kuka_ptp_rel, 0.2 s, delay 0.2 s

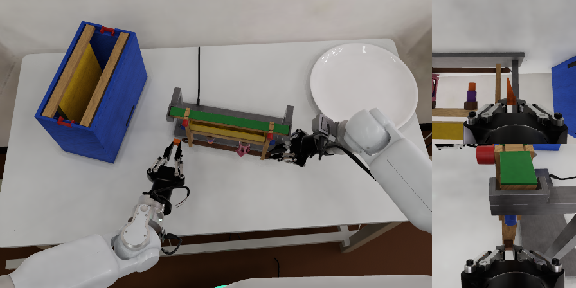R joints -22 48 -25 72 17 -17 -54, 525 -130 57, 14 61 -78, 98 -22 0, 16. L joints 28 -43 56 -98 127 19 45, 537 118 113, 95 -20 -25, 21 98 0, 16. Camera 108 26 1081, 40 -1 -91, -2 -100 0

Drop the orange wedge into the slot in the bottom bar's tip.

R: GRIP(0.0)
L: PTP_REL {A1 -0.19, A2 -1.16, A3 -0.15, A4 1.54, A5 0.28, A6 0.28, A7 0.05}
L: GRIP(0.0)
